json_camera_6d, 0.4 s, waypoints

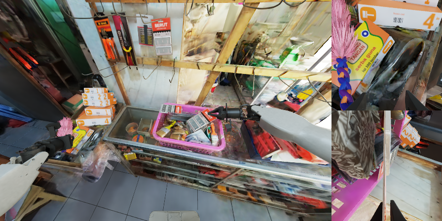R 263 19 631, -88 5 47, -41 -54 -73, 6. L -544 159 591, -28 -5 96, 95 -14 27, 39. Base. Head 0 46. Camera 679, -1 -70 -71
{"right": {"position": [0.263, 0.019, 0.631], "rotation": [-0.217, 0.841, -0.495, -0.415, -0.538, -0.733], "gripper": 0.006}, "left": {"position": [-0.544, 0.159, 0.591], "rotation": [-0.125, -0.988, -0.086, 0.952, -0.144, 0.271], "gripper": 0.039}, "base": [0.000, 0.000, 0.000], "head": [0.000, 0.795]}

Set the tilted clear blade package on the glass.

{"right": {"position": [0.214, 0.034, 0.595], "rotation": [-0.386, 0.655, -0.650, -0.152, -0.740, -0.655], "gripper": 0.000}, "left": {"position": [-0.457, 0.145, 0.563], "rotation": [0.215, -0.919, -0.331, 0.965, 0.147, 0.217], "gripper": 0.040}, "base": [0.000, 0.000, 0.000], "head": [0.000, 0.795]}
